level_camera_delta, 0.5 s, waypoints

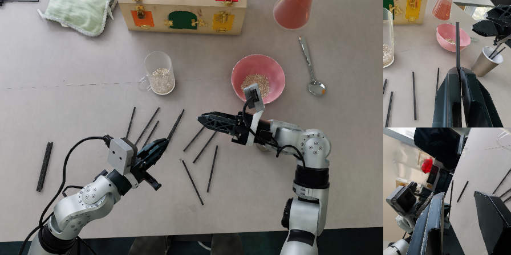R 20 664 178, -96 11 27, 20 92 33, 27. L -66 686 131, 69 24 69, 72 -34 -60, 3. Camera 860, -1 97 23, 100 1 0

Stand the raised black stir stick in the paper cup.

R496496499501498501501 L502499500500501500497
